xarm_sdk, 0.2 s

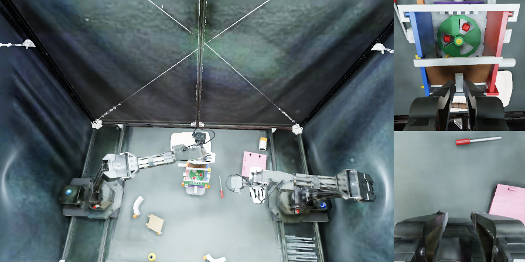R 26 -263 171, 0 -1 -100, 100 0 0, 32. L 160 -5 158, 21 -2 -98, 6 100 0, 9. Camera -212 12 1254, 44 -1 -90, 2 -100 2
right.set_servo_cartesian([26.3, -262.9, 170.8, 179.9, 0.4, 89.9])
right.set_gripper_position(419)
left.set_servo_cartesian([159.5, -5.5, 158.1, -179.8, 12.2, 176.7])
left.set_gripper_position(123)

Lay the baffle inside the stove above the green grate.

right.set_servo_cartesian([26.4, -262.7, 170.9, 179.8, 0.4, 90.0])
right.set_gripper_position(425)
left.set_servo_cartesian([161.1, -5.7, 148.2, -180.6, 11.2, 177.0])
left.set_gripper_position(0)
